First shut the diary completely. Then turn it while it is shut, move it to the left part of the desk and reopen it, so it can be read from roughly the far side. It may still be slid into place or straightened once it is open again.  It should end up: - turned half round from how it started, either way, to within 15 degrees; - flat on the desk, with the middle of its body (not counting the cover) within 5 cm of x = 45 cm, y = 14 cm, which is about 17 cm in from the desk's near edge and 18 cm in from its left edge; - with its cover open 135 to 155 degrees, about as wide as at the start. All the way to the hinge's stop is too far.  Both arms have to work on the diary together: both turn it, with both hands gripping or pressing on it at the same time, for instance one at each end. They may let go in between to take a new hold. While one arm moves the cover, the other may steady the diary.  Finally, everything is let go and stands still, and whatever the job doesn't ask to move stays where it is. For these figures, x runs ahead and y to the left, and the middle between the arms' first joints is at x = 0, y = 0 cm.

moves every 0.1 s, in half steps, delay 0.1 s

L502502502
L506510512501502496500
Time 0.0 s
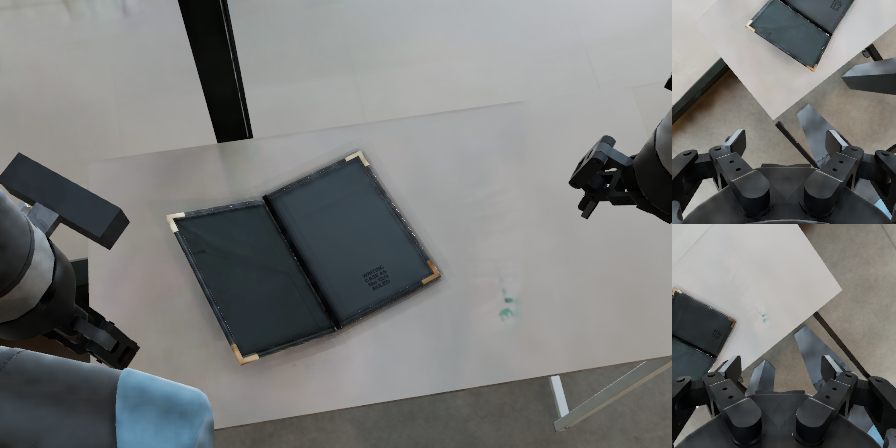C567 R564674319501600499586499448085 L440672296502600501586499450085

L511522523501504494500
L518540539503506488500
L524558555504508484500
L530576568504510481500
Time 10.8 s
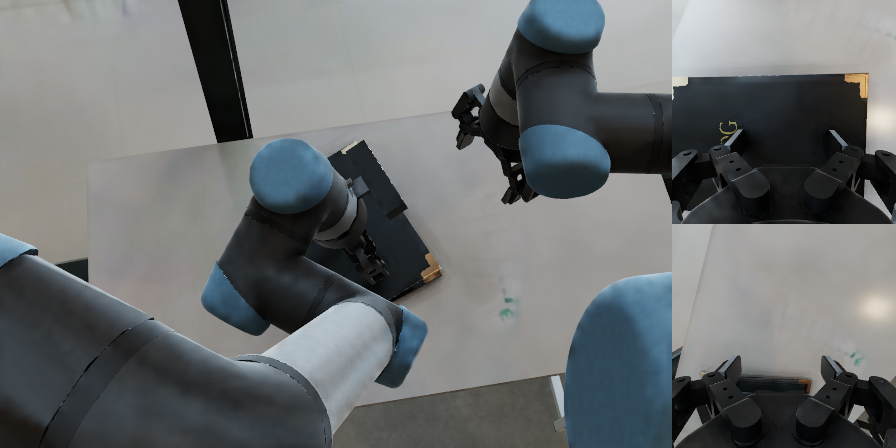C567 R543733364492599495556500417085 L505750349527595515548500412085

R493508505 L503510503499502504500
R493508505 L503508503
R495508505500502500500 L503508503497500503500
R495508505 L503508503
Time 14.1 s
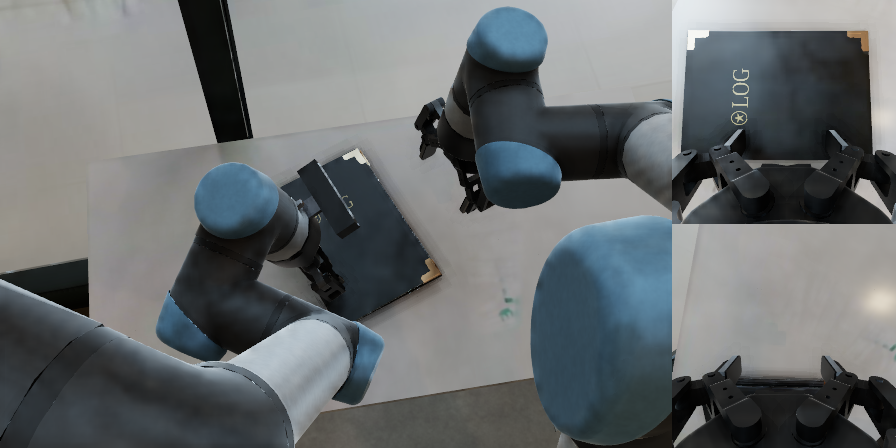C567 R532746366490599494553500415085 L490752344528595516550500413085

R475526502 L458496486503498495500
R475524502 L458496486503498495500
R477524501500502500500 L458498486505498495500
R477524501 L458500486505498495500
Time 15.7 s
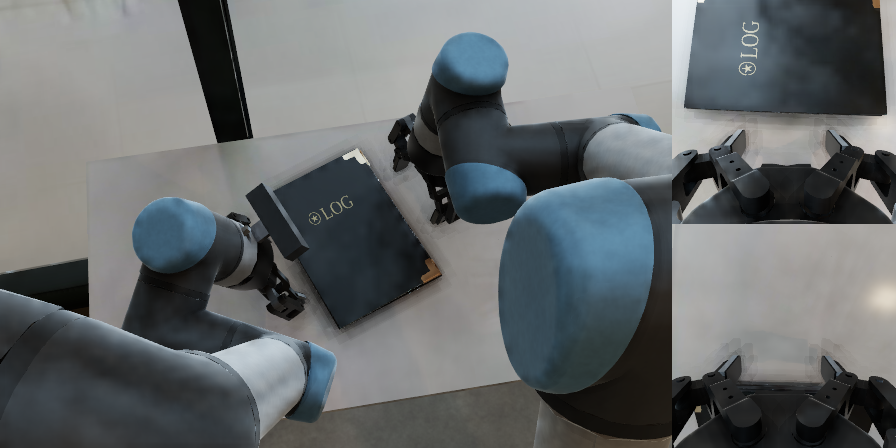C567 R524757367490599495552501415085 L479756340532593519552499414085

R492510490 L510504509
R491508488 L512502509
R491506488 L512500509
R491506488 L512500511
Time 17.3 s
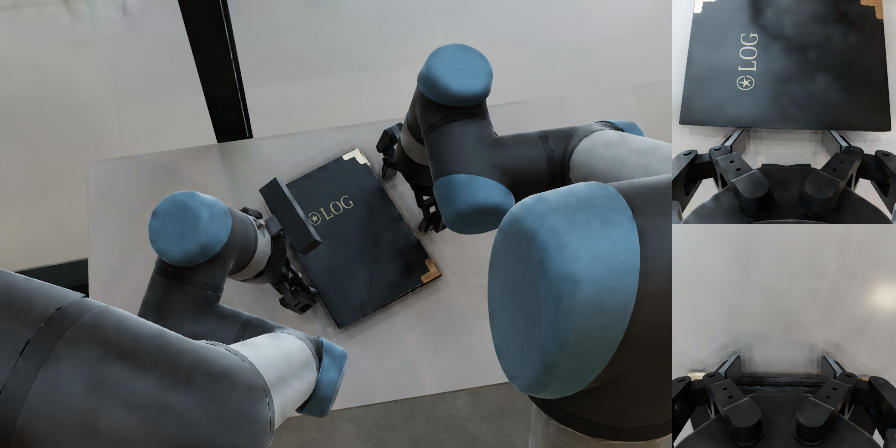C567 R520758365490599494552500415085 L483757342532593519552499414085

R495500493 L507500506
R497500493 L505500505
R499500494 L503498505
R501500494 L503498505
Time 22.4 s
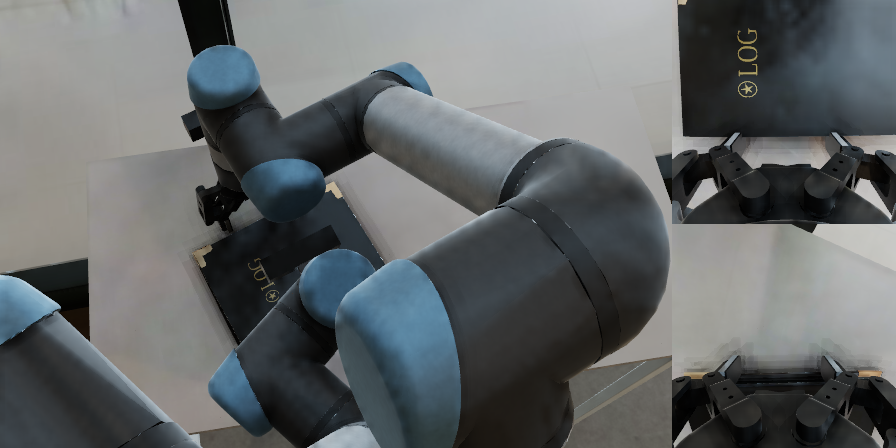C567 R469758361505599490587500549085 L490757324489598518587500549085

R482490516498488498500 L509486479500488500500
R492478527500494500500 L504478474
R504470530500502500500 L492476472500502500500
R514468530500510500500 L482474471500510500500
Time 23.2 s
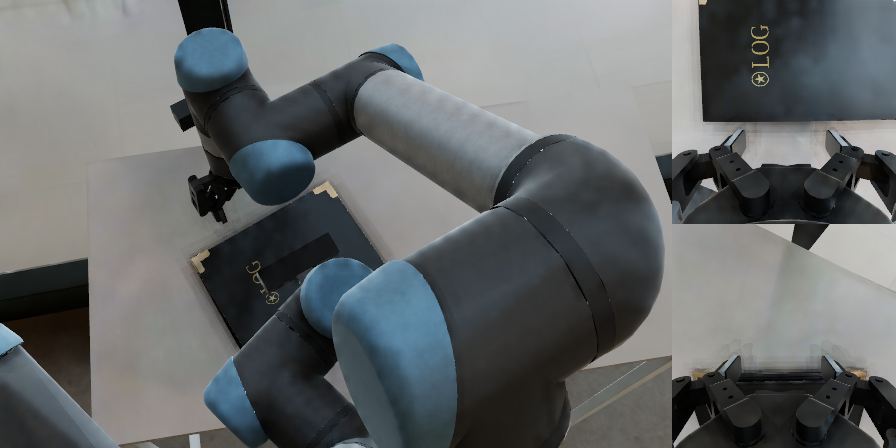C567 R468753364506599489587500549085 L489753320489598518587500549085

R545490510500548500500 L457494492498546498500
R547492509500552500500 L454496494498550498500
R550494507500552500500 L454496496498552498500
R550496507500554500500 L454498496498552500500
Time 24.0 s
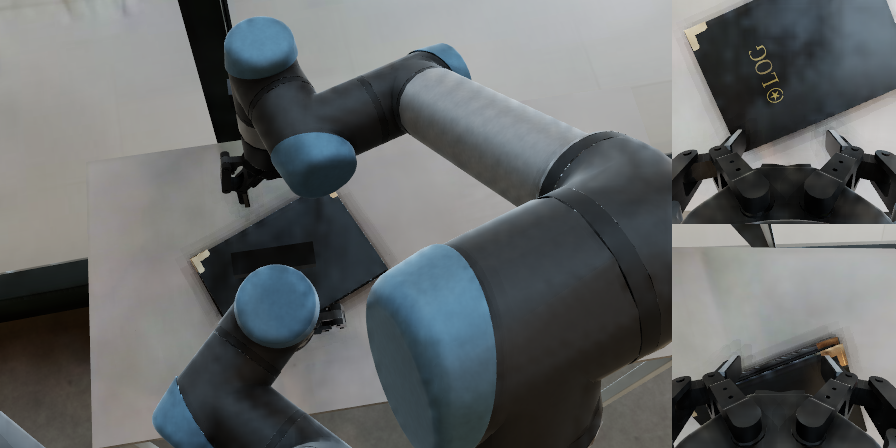C567 R479752364501599487600500510085 L479752319498598519600500509085

R550498505500554500500 L451500497498552500500
R550498505500554500500 L451500497498552500500
R550498505500554500500 L451500497498552500500
R550498505500554500500 L451500497498552500500
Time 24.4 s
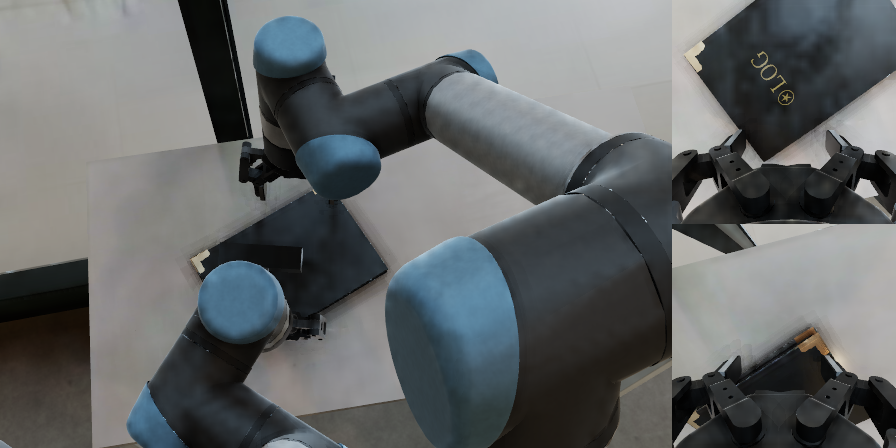C567 R484752364499599487600500490085 L474752319501598518600500490085

R550498505500554500500 L451500497498552500500
R550498505500554500500 L452500495498554500500
R551498503500554500500 L452502495498554502500
R551498503500554500500 L453502498498554502500
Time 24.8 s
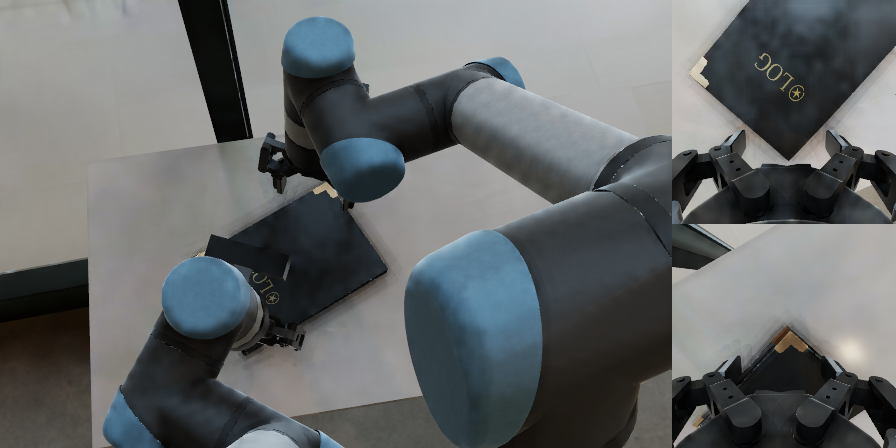C567 R490752364496599487594499466085 L468752319506598516594500466085

R551498503502554500500 L453502498498552502500
R551498503502554500500 L453502500496552501500
R551498503502554500500 L453502500496552501500
R551500503500554502500 L453502500496554501500
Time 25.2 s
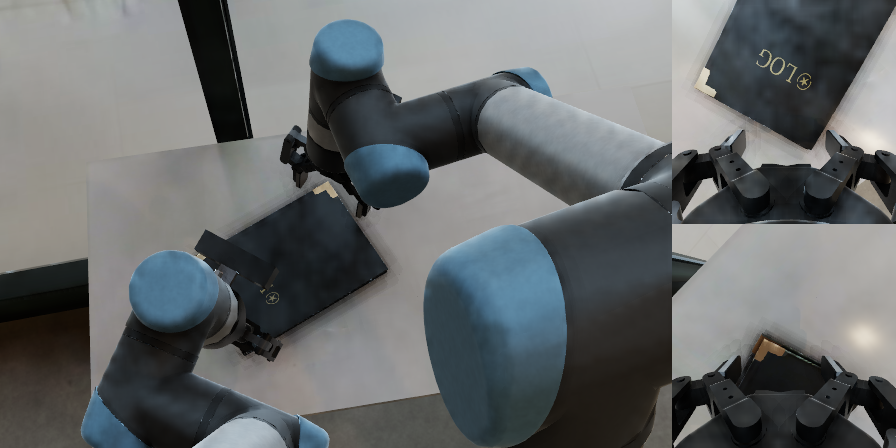C567 R496752364493599488584499446085 L463752319508599514584501446085

R549500503500554502500 L453504500498554502500
R549502501500554502500 L453504500498554502500
R549502501500556500500 L453506500498554502500
R549502501500554500500 L455506500498552502500
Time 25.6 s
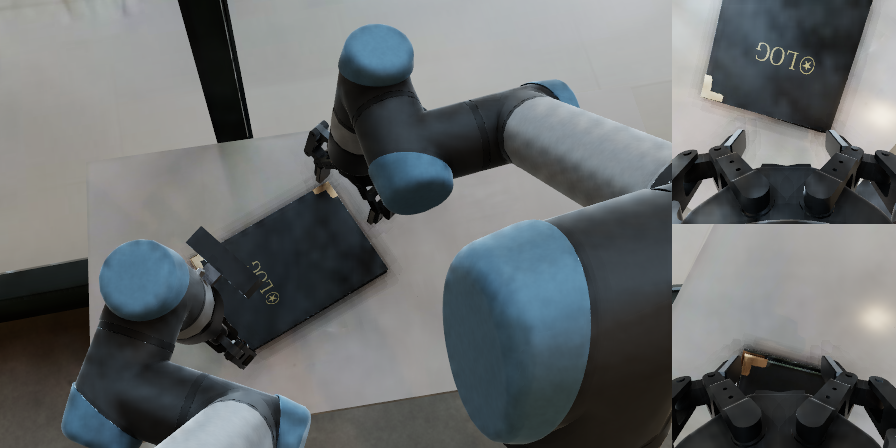C567 R501753363491599490572500431085 L458752320510599511572501430085

R549502501502554500500 L457506500498552502500
R540502503502542500500 L465504500498540500500
R531506499502530500500 L472510506498528500500
R524510493502518500500 L479512510498516500500
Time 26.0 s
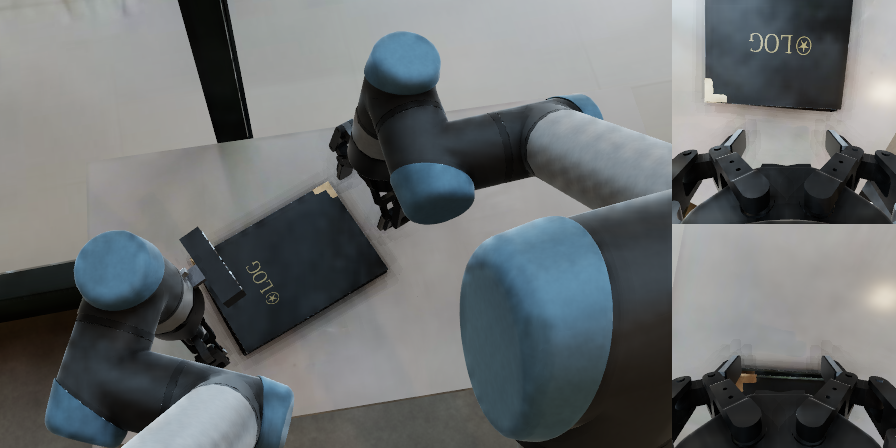C567 R506753363489599492555500416085 L453753320512599508554501416085

R519514490500510500500 L485516513498508500500
R512512491 L489514512
R509512490 L493514511
R504512491 L497514512
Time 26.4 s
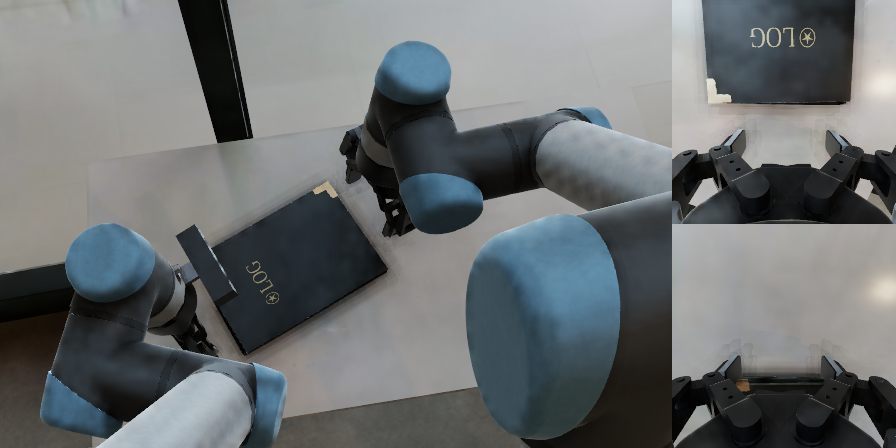C567 R508755361488599492552499414085 L451754322512599507551500414085

R502512490 L499514514
R500512490 L501514515
R500510492 L501512513
R498508491 L504508511
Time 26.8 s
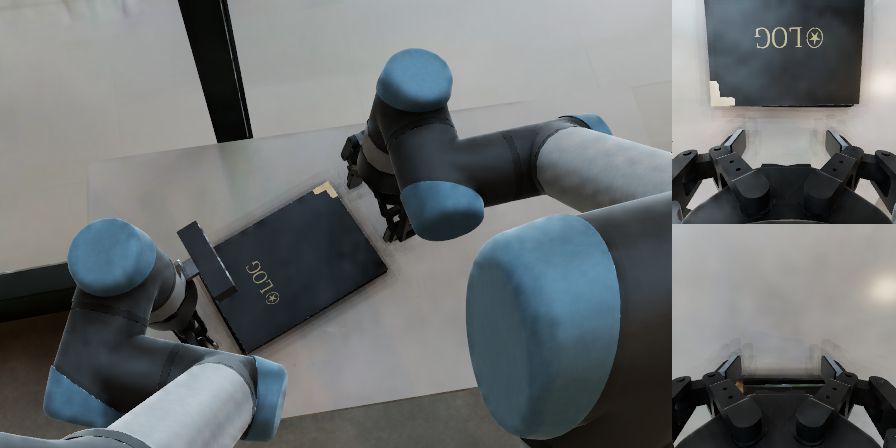C567 R508756360488599493551500414085 L451756324512599507551500414085

R496506491 L506506510
R494506492 L506504508
R492504492 L508502508
R491502494 L509502506
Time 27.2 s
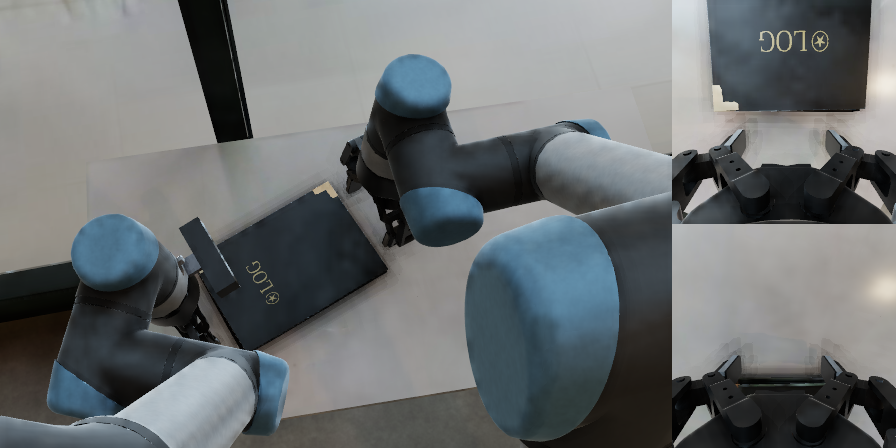C567 R508756359488599492551499414085 L452756325512599507551500414085

R491502494 L509502506
R491502494 L507502506
R493502496 L507502504
R495500497 L505502503
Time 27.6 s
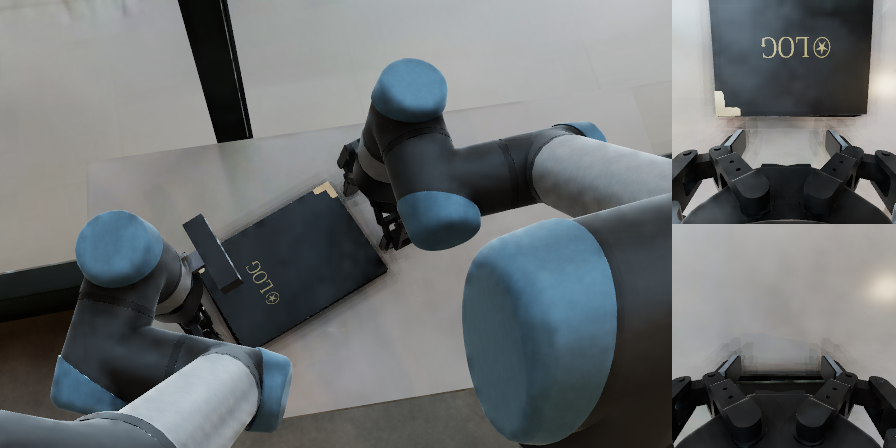C567 R507757358488599492551499414085 L452756326512599507551500414085

R494500499 L506502501
R494500499 L506502501
R494500499 L508502502
R492500498 L508502502
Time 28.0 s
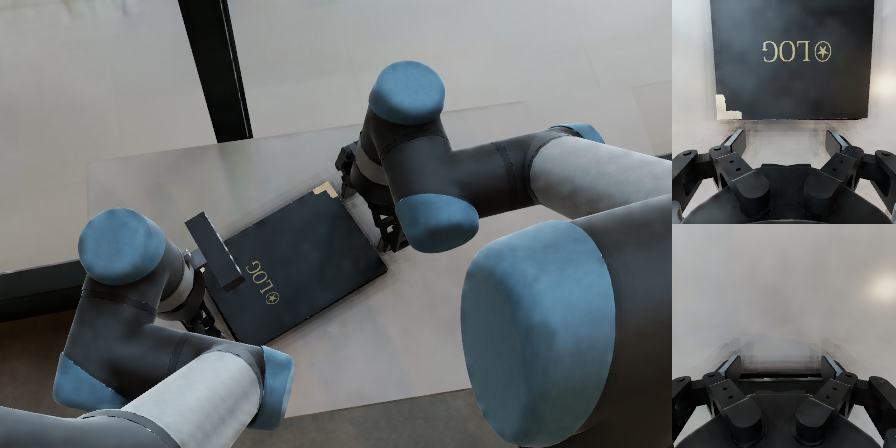C567 R506757357488599492551499414085 L453756326512599507551500414085

R492500498 L508502502
R492500498 L508502502
R492500498 L508502502
R492500498 L508502502
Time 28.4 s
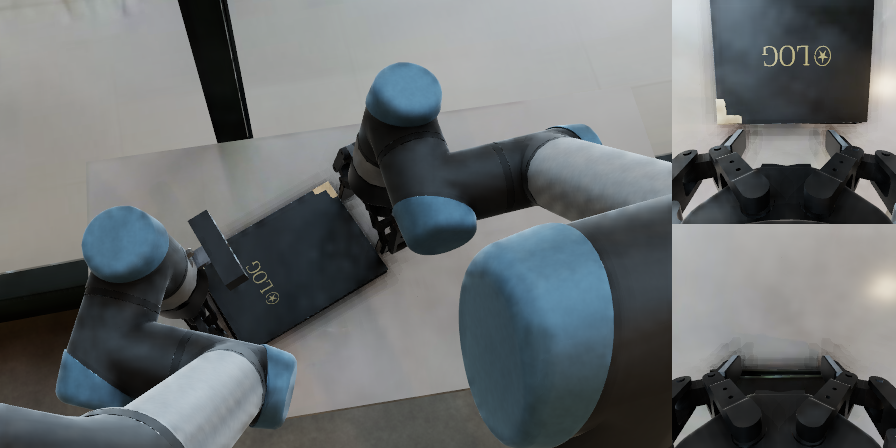C567 R505757356488599492551499414085 L454756327512599507551500414085

R494500499 L506502501
R496498501 L504502499
L502502498
L500502498
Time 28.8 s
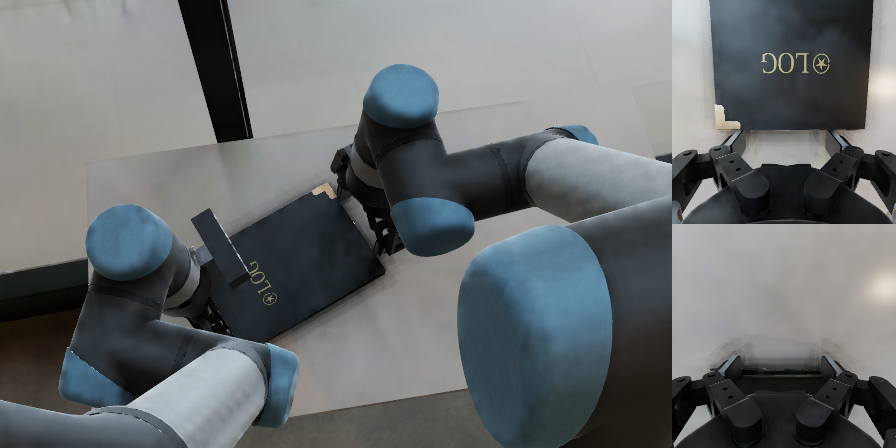C567 R504757356488599492551499414085 L455756327512599507551500414085

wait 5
R488500508502490500500 L502500490500490500500
R479500512502480500500 L504500481500480500500
R470500516500472500500 L506500473500472500500
R463502516500466500500 L510500467502466500500
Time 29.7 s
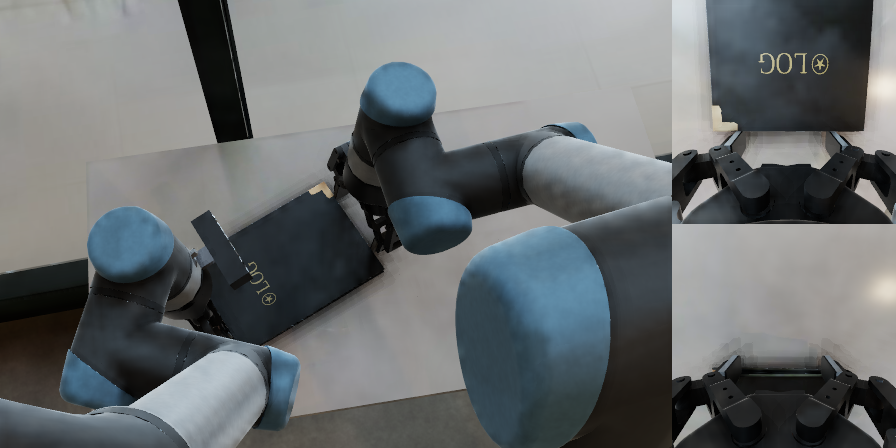C567 R503756358488599493555501417085 L455757326511599507556499417085

R459504517498462500500 L510498465502464500500
R458506515498460500500 L512496464502462500500
R456506514498460500500 L512496466502462498500
R456506513498460500500 L514494466502460498500
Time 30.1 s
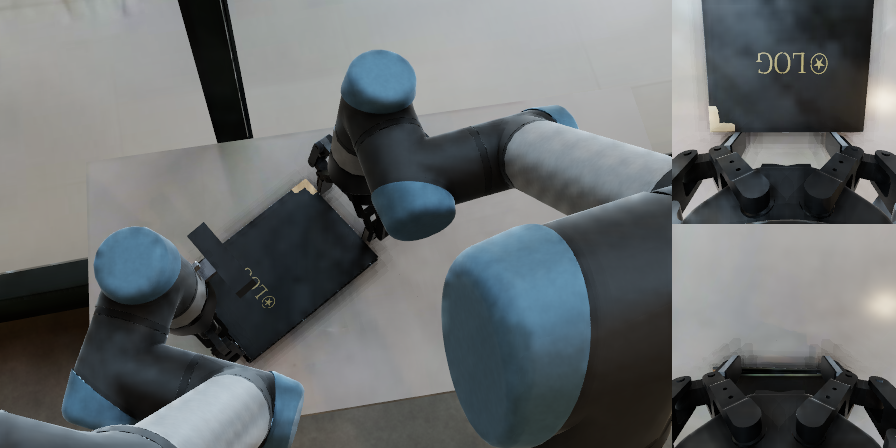C567 R498756360490599492567501426085 L456757321510599508568500426085

R456508513498460500500 L513494468502462498500
R455508510498460500500 L515494469502462498500
R455508510498460500500 L515494471502462500500
R455508508498462500500 L516494473502462500500
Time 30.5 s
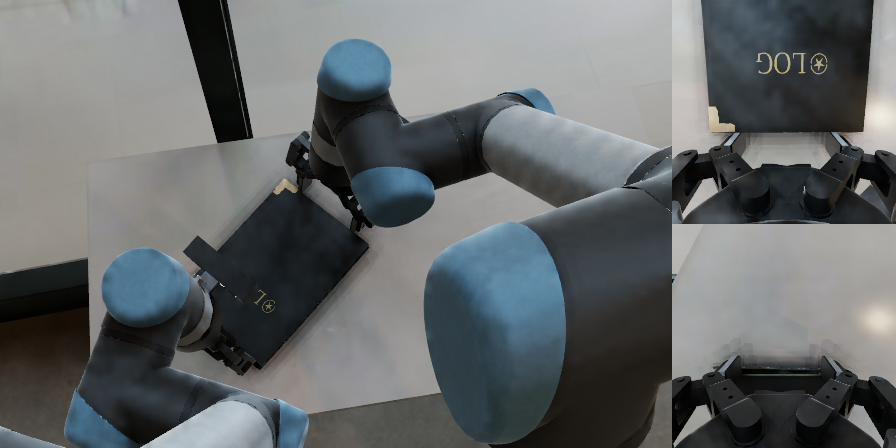C567 R493756362491599490579501438085 L458757317509599510579500438085

R455508506498462500500 L516494475502462500500
R454508506498462498500 L516494475502462500500
R456508504498462498500 L517494477502464498500
R454508504498462498500 L517494477502464498500
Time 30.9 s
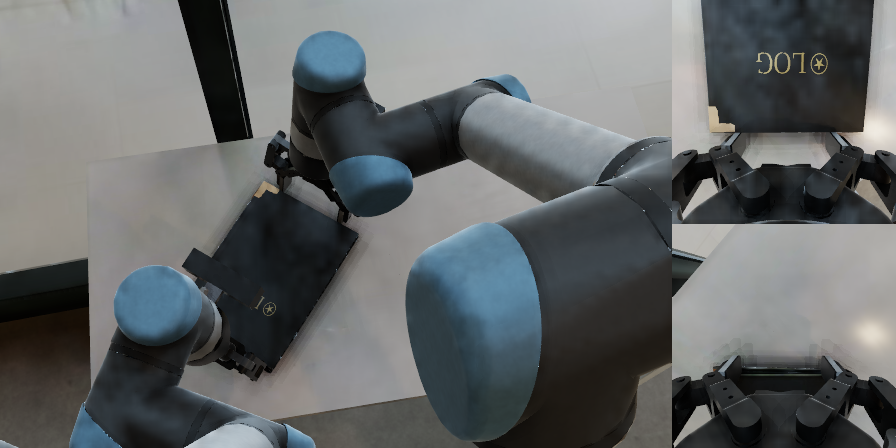C567 R487756364493599489587501451085 L459757314506599511587500451085

R454508502498462500500 L519496480502464498500
R455508500498464500500 L519496482502464500500
R455508500496464499500 L519496482502464500500
R453508498497464497500 L518496484502464500500
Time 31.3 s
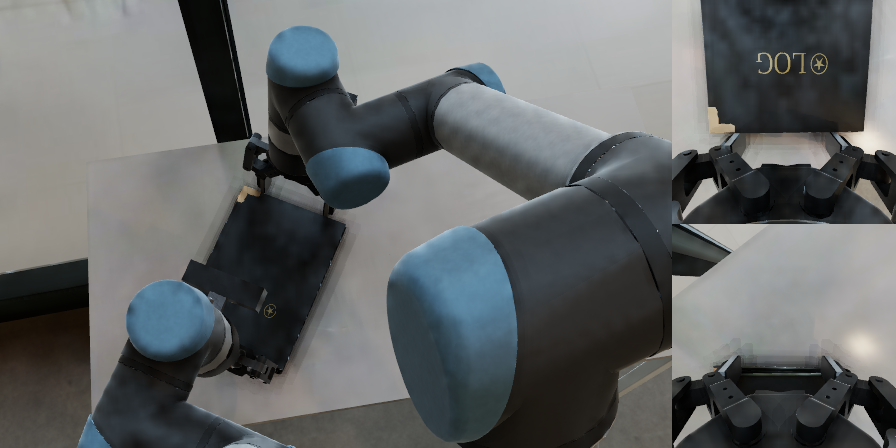C567 R481756365494599488594501465085 L462757311505599512594500465085

R455508498498464498500 L518494484502464500500
R454508496498464498500 L520494486502464500500
R454508496498464498500 L519494488502464500500
R454508494498464500500 L519496488502466498500
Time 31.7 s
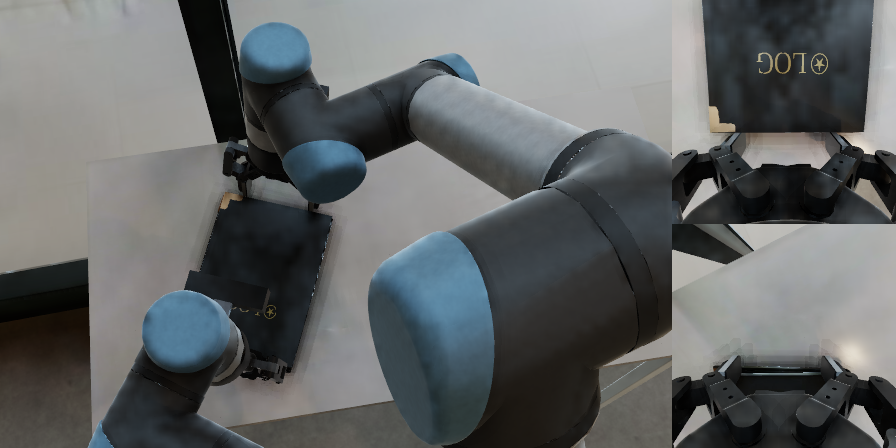C567 R475756365497599488598501479085 L464757309502599513598500479085

R455508492498464500500 L519496490502466498500
R455508490498464500500 L521496490502466498500
R455508490498466498500 L520496492502466500500
R455508490498466498500 L520496494502466500500
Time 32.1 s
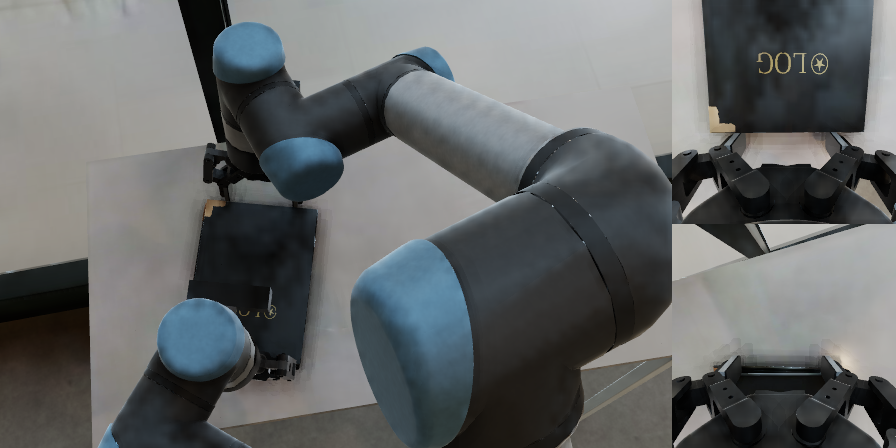C567 R470756365498599487600501492085 L466757308501599513600500492085

R456510488498466498500 L519496496502466500500
R456510486498466498500 L517496496502466500500
R456510486498466498500 L519496496502466500500
R456510484497466497500 L519496498502466500500
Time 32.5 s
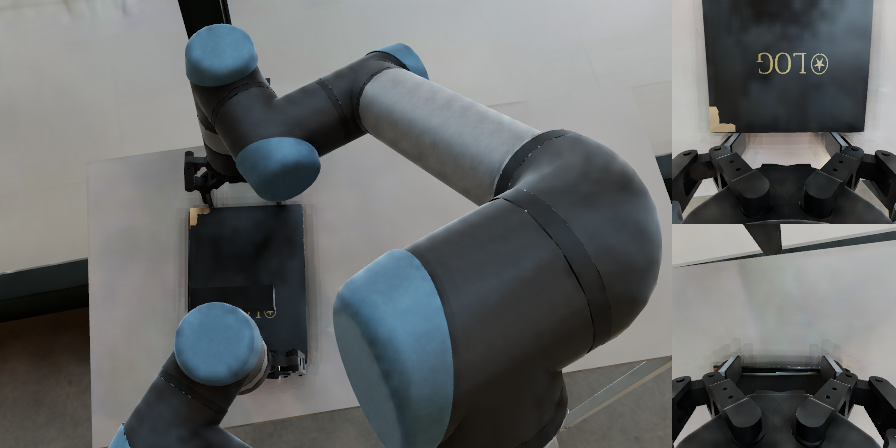C567 R465756364500599487600501506085 L469757307499599513600500506085

R456510484497466497500 L519496498502466500500
R457508482497466497500 L518496500502466500500
R457508482498466500500 L518496502502466500500
R459508480498466500500 L518496504502466500500
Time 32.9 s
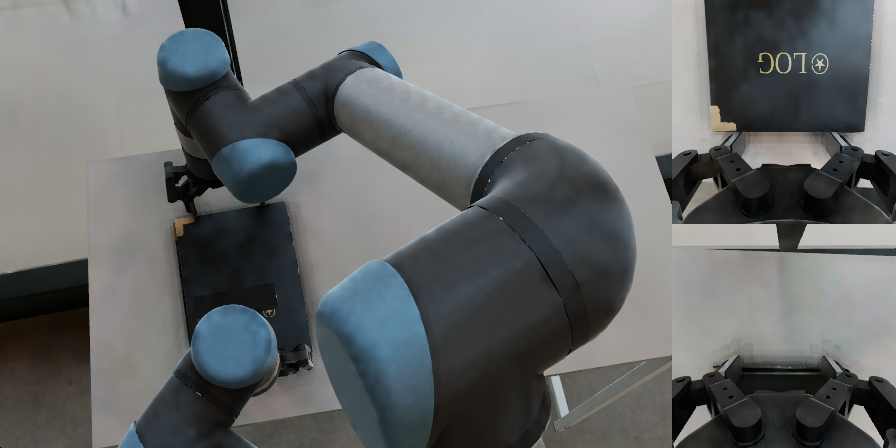C567 R458756362503599487598500521085 L471757306496599513598501522085

R459508480498466500500 L519496506502466498500
R460508479498466498500 L519496508502466498500
R460510479498466498500 L519496508502468498500
R460510477498466498500 L518496510502466500500
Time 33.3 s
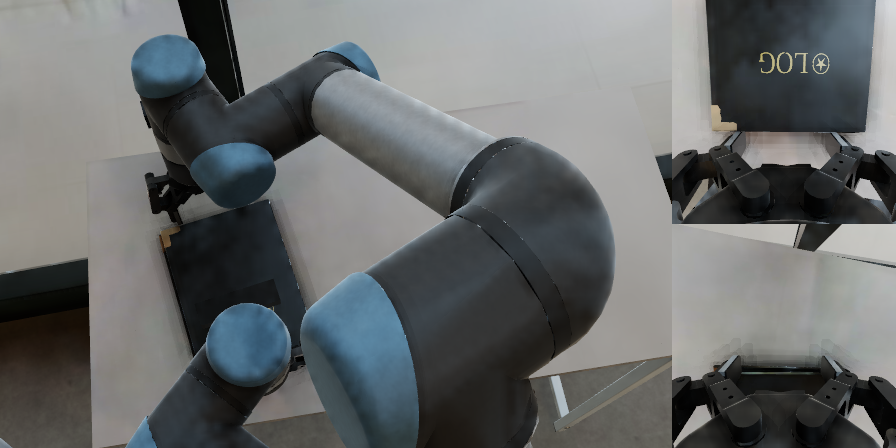C567 R453755361504599488594501535085 L473757306495599513594500535085

R461510475498466498500 L516496510502466500500
R463510475498466498500 L516496510500466500500
R468508489498474498500 L516496500500474500500
R472506504498482498500 L519496488500484500500
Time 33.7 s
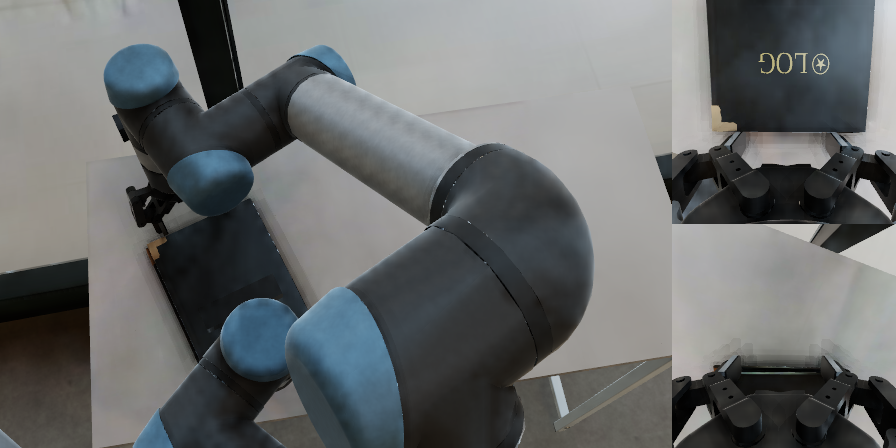C567 R448756358506599488588500547085 L475757307493599512588500548085

R484498515498490498500 L513488480502490500500
R495490521 L506480475
R509484525498504498500 L492474473502504500500
R521482525498510498500 L481472473500512500500
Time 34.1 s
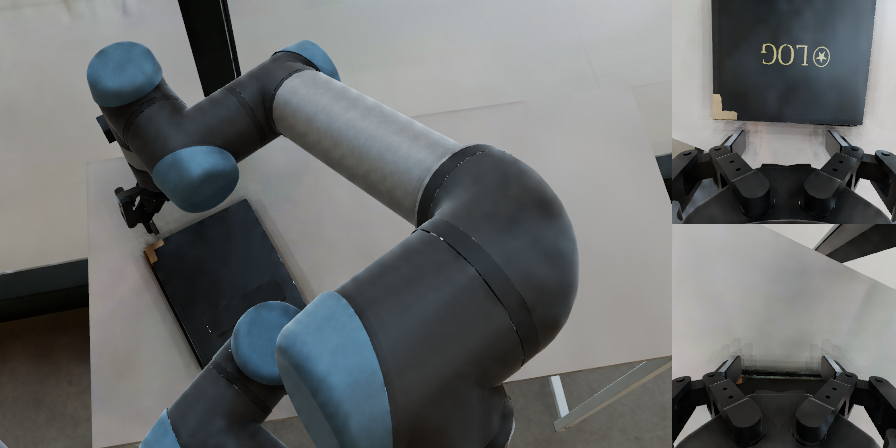C567 R445754360506599489586500551085 L477755305493599512586500551085

R533486516497524497500 L471476483504524501500
R541490509495536497500 L466482494506536501500
R545492500495544497500 L461486501508544502500
R548494495493550496500 L459490509510550502500
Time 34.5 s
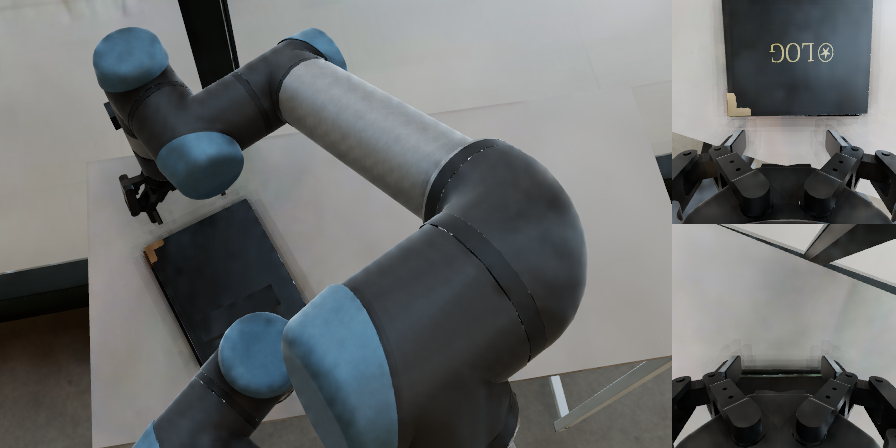C567 R448752362506599487591500542085 L474753303494599514591500542085

R550498489492552498500 L456492513510552502500
R550500487490554498500 L456494514512554503500
R551500485490554498500 L456494514512554503500
R551502485490554498500 L456496514512554503500
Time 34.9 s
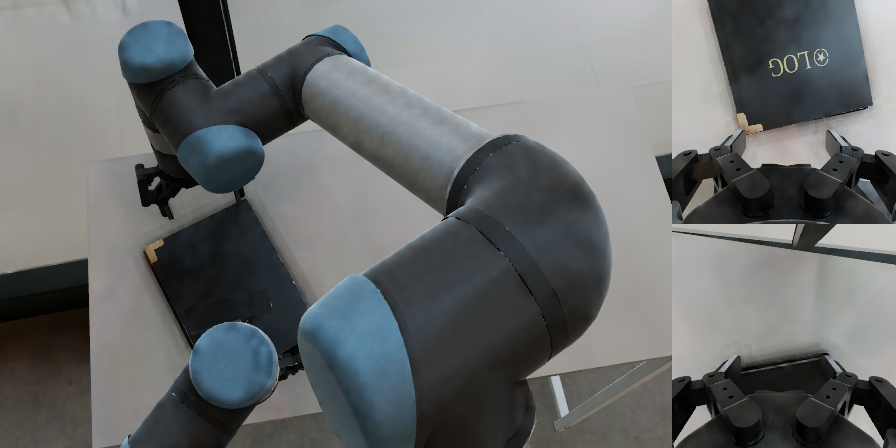C567 R453752361504599483597500524085 L469752304496598518597500524085

R551502485490554498500 L456498514512554503500
R550502487490554498500 L456498514512552501500
R550502487490554500500 L456498514510552500500
R551502485492554500500 L456498514510552500500
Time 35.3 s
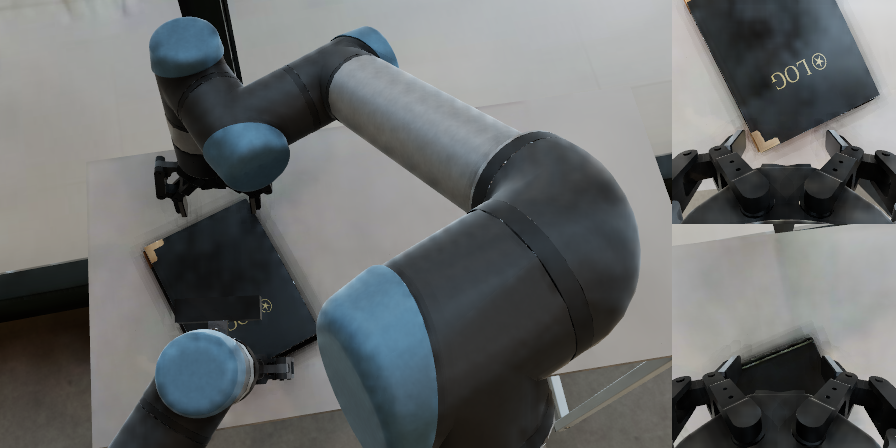C567 R458752359500598479600500502085 L465752306500597523600500501085

R551502485492554500500 L458498515511554498500
R549502484492554500500 L458498515511554498500
R549502484491554502500 L458500515511554498500
R549502484491554502500 L458500515511554496500
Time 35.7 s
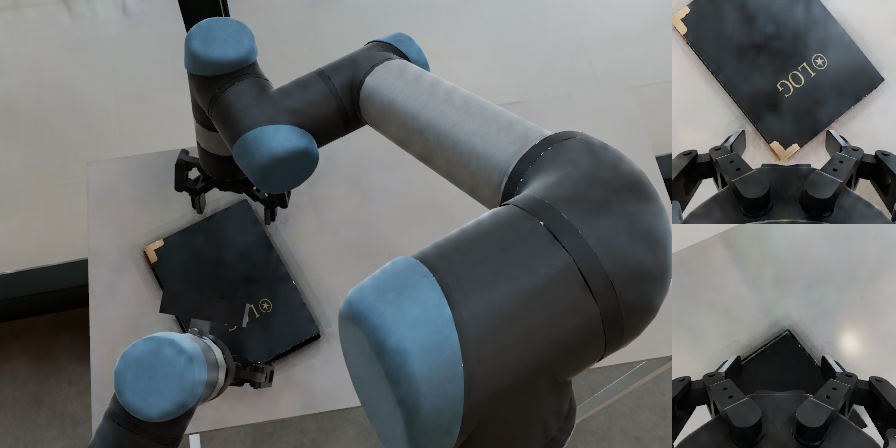C567 R464751357494597476597500477085 L459752309507596527597500476085

R549502482491554502500 L458498515511552496500
R549502482491554502500 L459498517511552496500
R549502482491554504500 L459496519512552494500
R547502482491554504500 L459496519512552494500
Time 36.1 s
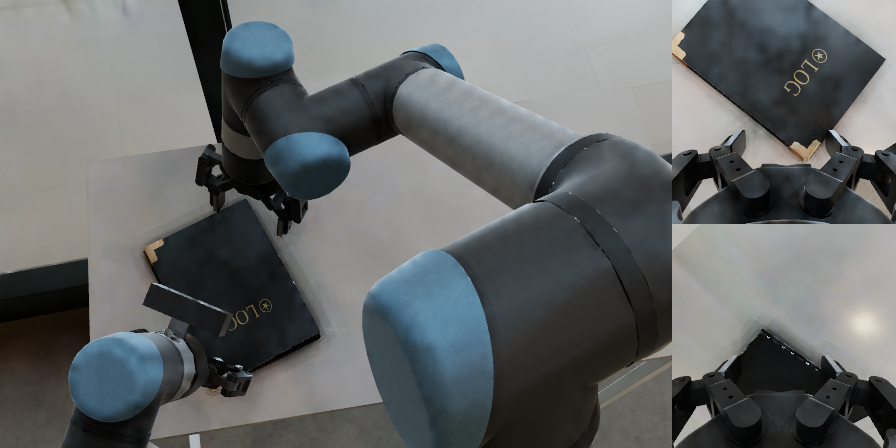C567 R469751355488596475590500456085 L454752310514595528590500456085

R547502482491554504500 L461498520510554494500
R547504482491554504500 L461500520510554494500
R547506482493554505500 L461502520510554492500
R547508482493554505500 L461504520510552492500
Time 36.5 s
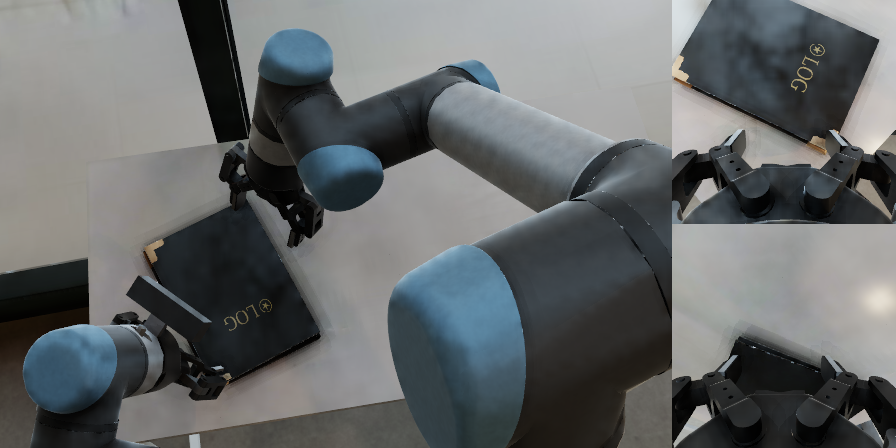C567 R473751353481595475580500440085 L450752312522593528579500439085

R547510482492554506500 L461506520508552492500
R545510482492554506500 L461508520508552492500
R545512482494554507500 L461508520508552492500
R543512481494552507500 L463508518506550491500
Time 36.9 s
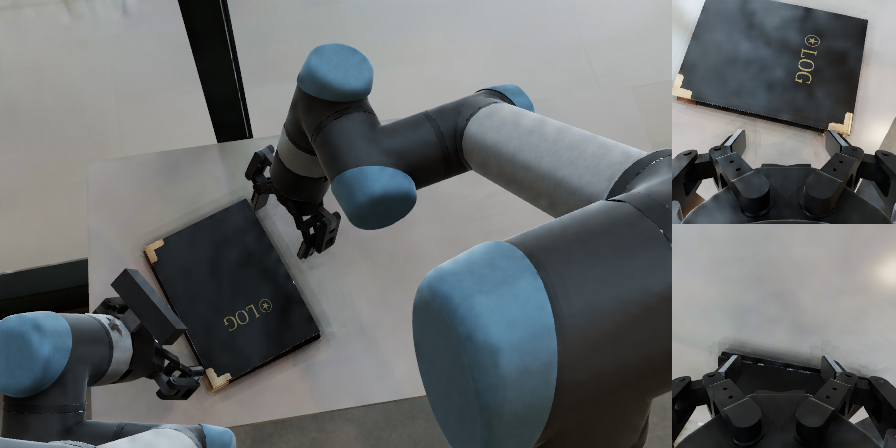C567 R478752351473594478563500422085 L445753315532592525562500422085

R537510484495542505500 L470506516506540493500
R529512482497528503500 L476510517503528495500
R523514481498518502500 L481512518503516497500
R519516480498510500500 L485516519502508498500
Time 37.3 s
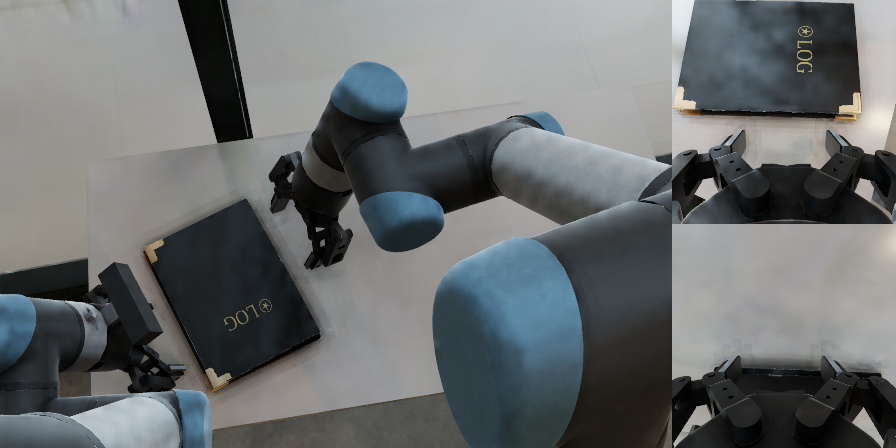C567 R482753349468593482550501414085 L442754317537590521550500413085

R514516483 L491514514
R510516484 L494512515
R506514483 L498512516
R504514482 L500510516
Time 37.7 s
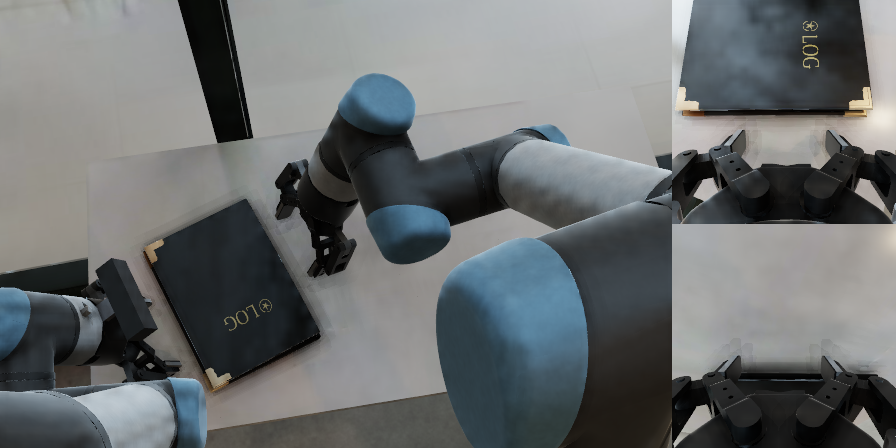C567 R483755347467593483548500412085 L441756319538590521548500412085

R504514482 L500510516
R502514482 L501508515
R500512484 L503506513
R497510485 L507504514
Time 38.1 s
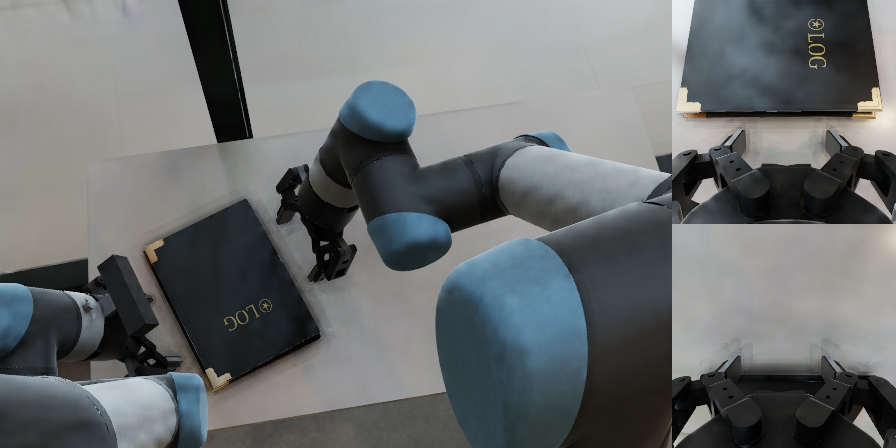C567 R483755346467593483547500412085 L441757320538590521548500412085

R495510485 L508502512
R495508485 L509502512
R495508487 L508500510
R495508487 L508500510
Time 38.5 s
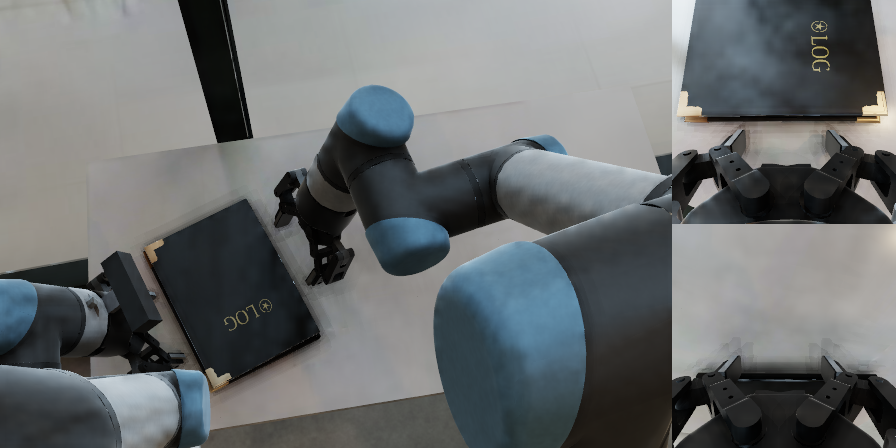C567 R482756345467593483547501412085 L442757321539590521548500412085

R495508487 L506500508
R495508487 L506500508
R497508487 L506500508
R496508489 L506500508
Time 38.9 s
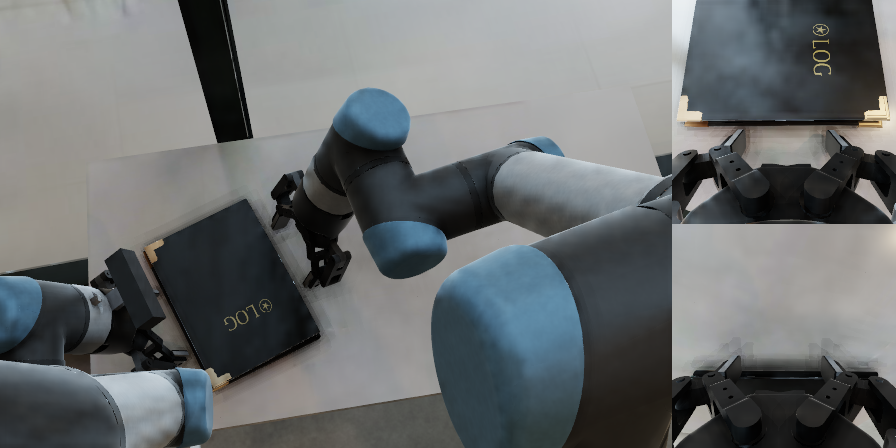C567 R481756344467593483547501412085 L443757322539590521548500412085

R496508489 L506500508
R496508489 L507498506
R496508489 L507498506
R496508489 L507498506
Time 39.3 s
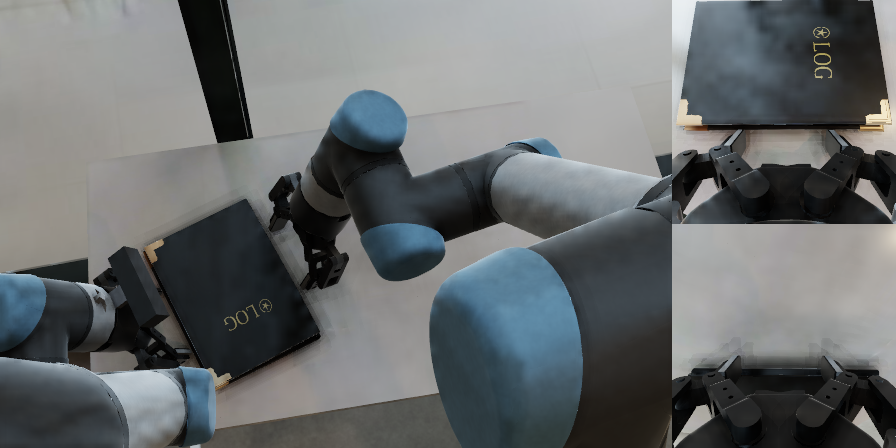C567 R480756344467593483547501412085 L444758323539590521548500412085

R496508489 L507498506
R496508489 L506498508
R496508491 L505498505
R498508491 L503500505
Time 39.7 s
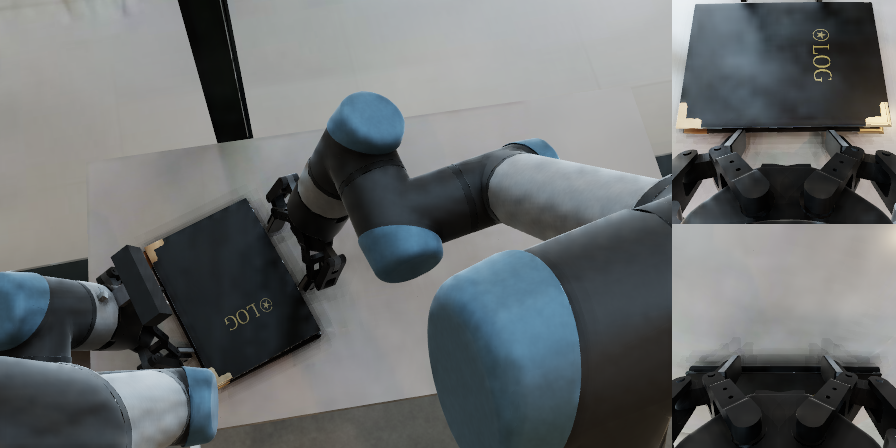C567 R480756343467593483547501412085 L444757323539590521548500412085

R500508492 L501500504
R501508494
R501508494
R503508495
R503506495
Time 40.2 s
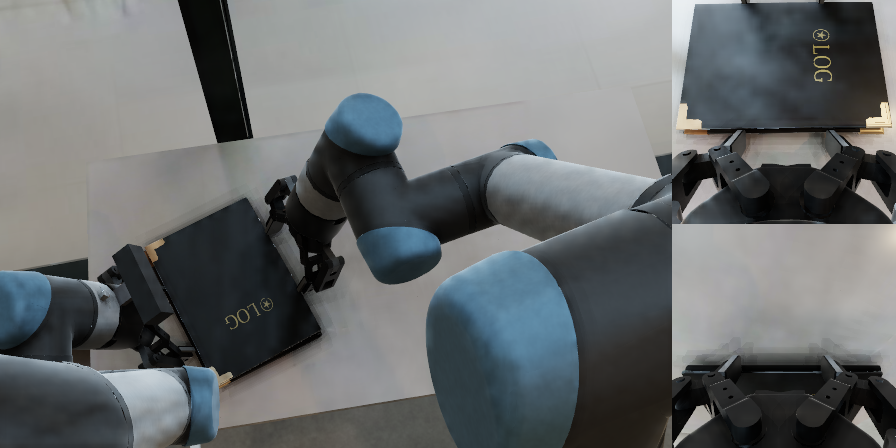C567 R479756343467593483547500412085 L445757323539590521548500412085

R503504497
hold
hold
hold
